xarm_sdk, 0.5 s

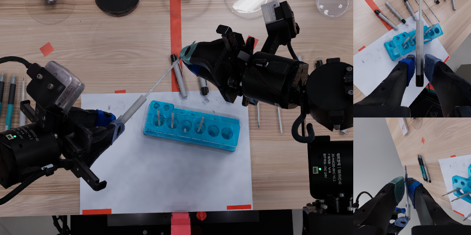R 308 -12 185, 39 80 -46, -32 -35 -88, 2. L 219 82 188, 30 -71 -64, -62 -66 43, 9. Camera 157 8 698, 13 -1 -99, -3 -100 0
right.set_servo_cartesian([307.8, -11.9, 184.8, -117.7, 6.8, -29.9])
right.set_gripper_position(20)
left.set_servo_cartesian([218.9, 82.0, 187.7, 146.3, -39.6, -20.5])
left.set_gripper_position(86)

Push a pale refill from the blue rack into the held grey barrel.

right.set_servo_cartesian([306.0, -9.5, 185.2, -117.6, 6.7, -29.9])
right.set_gripper_position(0)
left.set_servo_cartesian([219.0, 81.8, 187.7, 146.3, -39.5, -20.4])
left.set_gripper_position(0)
